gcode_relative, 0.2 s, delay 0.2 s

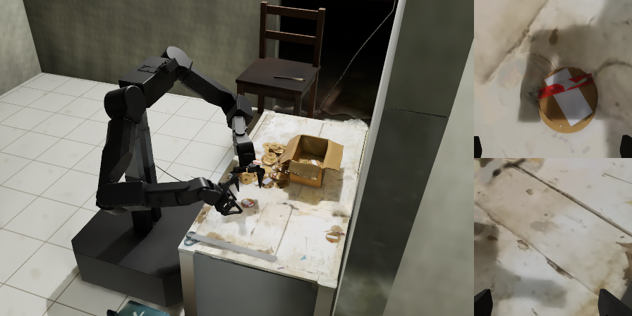R 480 -289 141, 60 47 -65, 61 -79 0, 67. L 459 -73 59, 29 -41 -86, -81 -58 1, 91. Camera 899 -1472 1210, -27 78 -56, 94 33 0

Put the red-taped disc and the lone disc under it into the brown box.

T1 G91 G1 X0.0 Y0.0 Z0.0 A0.0 B0.0 C0.0 S67.8
T2 G91 G1 X-3.4 Y-4.0 Z-2.7 A0.1 B-0.5 C-0.9 S92.0
